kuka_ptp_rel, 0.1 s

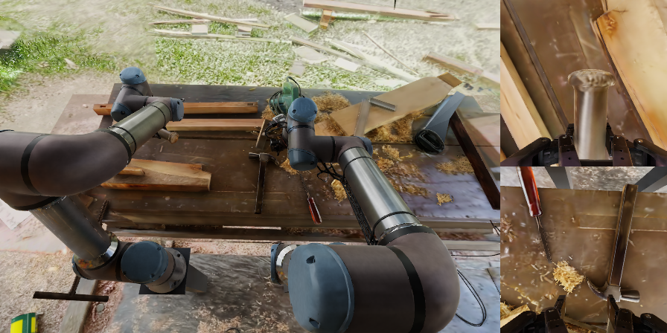R joints 89 -102 127 -126 -89 1, 415 -160 169, 19 1 -98, 1 100 1, 56. L joints 85 -75 106 -121 -90 -66, 555 378 105, 0 0 -100, -89 46 0, 41. Camera -109 -12 970, 50 -1 -87, 0 -100 1

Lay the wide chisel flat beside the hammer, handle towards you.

R: PTP_REL {A1 -2.82, A2 -2.26, A3 0.53, A4 0.64, A5 1.49, A6 -3.40}
R: GRIP(56.5)
L: PTP_REL {A1 -2.97, A2 -1.79, A3 2.23, A4 -0.44, A5 0.00, A6 1.49}
L: GRIP(0.5)
